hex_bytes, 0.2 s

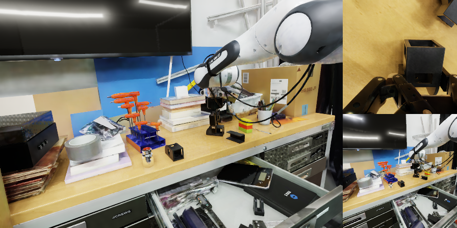R 200 283 797, 0 100 0, -43 0 -90, 45. Camera 652, -2 23 97, 100 7 0

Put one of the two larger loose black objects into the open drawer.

800801804807801801F1A
